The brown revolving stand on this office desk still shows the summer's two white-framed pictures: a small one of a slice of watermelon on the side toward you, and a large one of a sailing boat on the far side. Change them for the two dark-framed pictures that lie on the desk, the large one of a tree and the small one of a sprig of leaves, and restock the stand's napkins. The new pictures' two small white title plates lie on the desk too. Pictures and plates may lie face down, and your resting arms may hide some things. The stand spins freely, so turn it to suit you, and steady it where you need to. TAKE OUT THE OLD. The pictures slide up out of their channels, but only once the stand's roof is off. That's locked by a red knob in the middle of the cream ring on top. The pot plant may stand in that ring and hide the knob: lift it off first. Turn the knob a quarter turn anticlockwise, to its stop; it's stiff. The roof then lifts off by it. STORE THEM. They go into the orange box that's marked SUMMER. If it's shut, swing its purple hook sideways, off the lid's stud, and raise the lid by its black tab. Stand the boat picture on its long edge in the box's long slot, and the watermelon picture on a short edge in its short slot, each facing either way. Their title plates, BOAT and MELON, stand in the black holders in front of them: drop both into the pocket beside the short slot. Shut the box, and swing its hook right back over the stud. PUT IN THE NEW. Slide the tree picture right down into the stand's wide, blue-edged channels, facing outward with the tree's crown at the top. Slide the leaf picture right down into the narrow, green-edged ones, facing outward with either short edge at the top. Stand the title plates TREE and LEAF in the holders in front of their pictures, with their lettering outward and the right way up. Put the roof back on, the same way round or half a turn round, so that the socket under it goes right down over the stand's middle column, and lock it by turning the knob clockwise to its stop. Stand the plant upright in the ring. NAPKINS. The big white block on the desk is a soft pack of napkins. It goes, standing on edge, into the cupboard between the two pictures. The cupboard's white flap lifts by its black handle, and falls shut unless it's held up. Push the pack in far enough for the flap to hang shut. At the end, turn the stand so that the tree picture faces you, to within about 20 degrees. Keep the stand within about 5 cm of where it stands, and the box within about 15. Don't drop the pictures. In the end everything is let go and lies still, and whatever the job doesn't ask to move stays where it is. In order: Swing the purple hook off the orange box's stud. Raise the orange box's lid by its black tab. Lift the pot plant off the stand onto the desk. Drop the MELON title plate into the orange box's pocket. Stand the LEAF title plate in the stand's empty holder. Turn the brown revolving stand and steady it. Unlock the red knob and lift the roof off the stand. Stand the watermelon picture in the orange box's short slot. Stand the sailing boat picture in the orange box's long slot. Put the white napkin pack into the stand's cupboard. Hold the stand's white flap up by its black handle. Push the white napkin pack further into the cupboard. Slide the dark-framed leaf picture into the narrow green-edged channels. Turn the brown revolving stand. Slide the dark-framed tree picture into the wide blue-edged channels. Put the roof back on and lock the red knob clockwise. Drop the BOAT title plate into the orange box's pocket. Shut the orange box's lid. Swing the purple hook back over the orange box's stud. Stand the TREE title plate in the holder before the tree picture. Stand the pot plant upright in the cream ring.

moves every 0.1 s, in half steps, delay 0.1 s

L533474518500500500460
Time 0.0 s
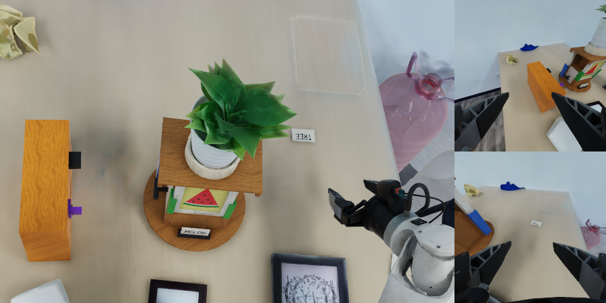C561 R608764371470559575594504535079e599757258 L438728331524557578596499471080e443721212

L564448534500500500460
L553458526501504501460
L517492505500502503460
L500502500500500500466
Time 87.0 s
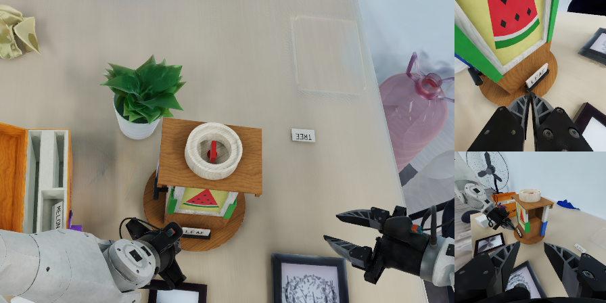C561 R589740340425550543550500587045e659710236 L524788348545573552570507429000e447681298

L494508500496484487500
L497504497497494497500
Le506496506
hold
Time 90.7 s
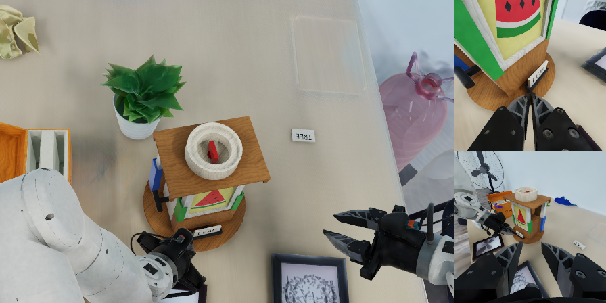C561 R587740341429554546556504583028e659710239 L531791347543569558581500441000e469675311

R458468521491510492500 L494506494
R450470529484520490500 L496508493
R458468521494510492500 L496508493
R461464523496510490500e518408576 L494506494
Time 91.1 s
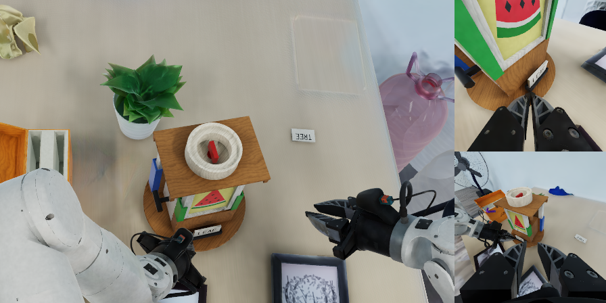C561 R579736345436561547566512574020e662707250 L531791347543569558581500441000e469675311

R450468529486520489500e513334604 L494506494
R461482518488512486500e501350588 L494508494
R454496514487512482500e472330592 L494508494
R445482528487518485500 L494506494
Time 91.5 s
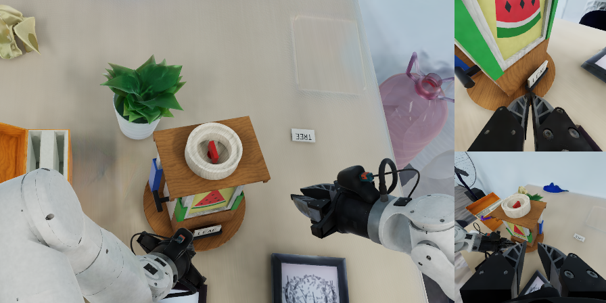C561 R570730350445568549575515564020e663682268 L531791347543569558581500441000e469675311

R458486523493512482500 L494506494
R455502521494510483500 L494508494
R442504525491516486500 L494508494
R441504524490516485500 L494506494
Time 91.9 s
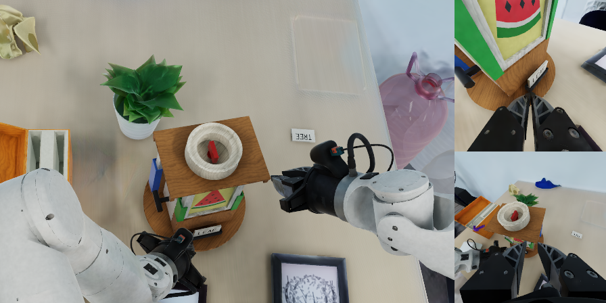C561 R560726356457574551584513552020e651656283 L531791347543569558581500441000e469675311

R440512522493514485500 L494506494
R437514525495514485500 L494506494
R438516521497514486500 L497506494
R458512512498508490500 L497506494
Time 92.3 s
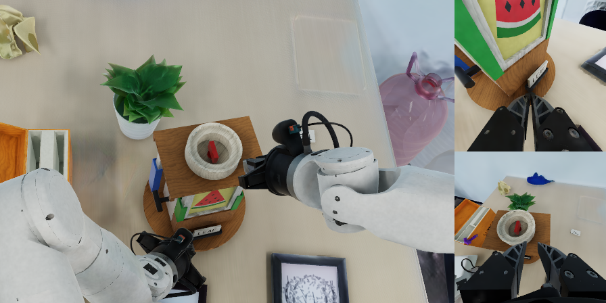C561 R548726362470579553591508540020e633644297 L531791347543569558581500441000e469675311

R468512508497504492500 L494506494
R469508512498508493500 L494506494
R466506512498506493500 L494506494
R473508508498504493500e468512527 L494506494
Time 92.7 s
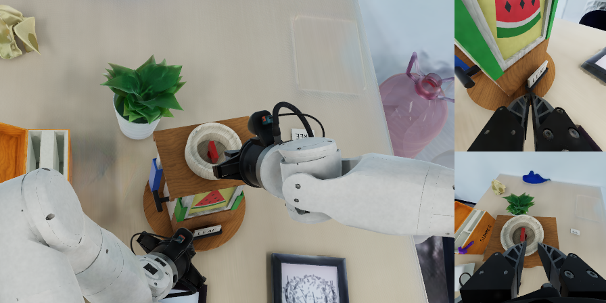C561 R542727365477581553594504534020e621641303 L531791347543569558581500441000e469675311

R479508507500504494500e479520527 L494506494
R482512502 L494506494
R484508502497504497500 L496506496
R489504503 L494506494
